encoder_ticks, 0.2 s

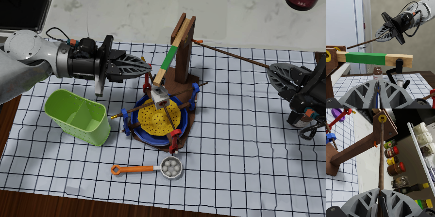R joints -38 9 21 -125 21 -9 7, 441 -220 274, 72 60 -35, 54 -18 82, 5. L joints 4 -38 23 -79 -87 -28 -62, 439 54 246, -2 -100 -5, -100 2 -3, 0. Camera 88 -12 806, 42 3 -91, 8 -100 0
1613,2148,2288,622,2284,1942,2123,5,2098,1619,2315,1154,1057,1727,1340,0

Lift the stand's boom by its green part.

1613,2148,2288,622,2284,1942,2123,0,2107,1612,2311,1155,1044,1722,1353,0
